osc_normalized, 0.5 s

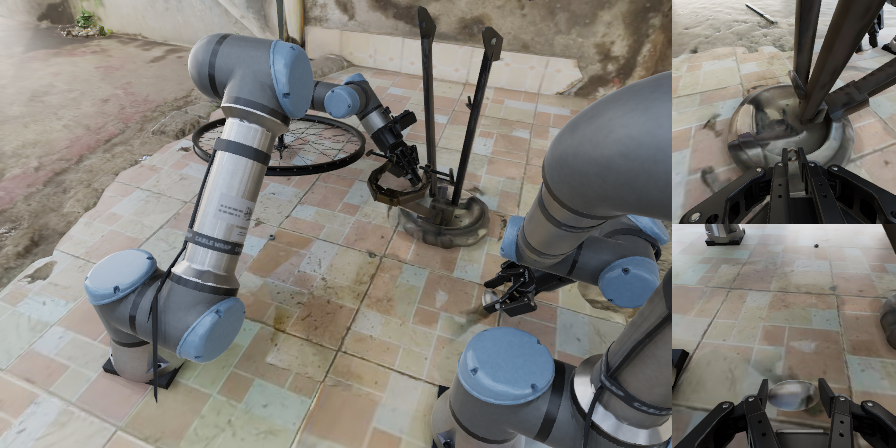R 265 -318 64, 0 65 -76, 100 0 0, 62. L 622 -117 80, -31 -67 -67, -91 42 0, 16. Camera -400 -177 768, 74 21 -64, 27 -96 0

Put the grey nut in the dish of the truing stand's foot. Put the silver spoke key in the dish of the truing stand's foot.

[0.000, 0.000, 0.000, 0.000, 0.000, 0.000, 0.50, -0.004, 0.001, 0.002, 0.004, 0.002, 0.002, 1.00]
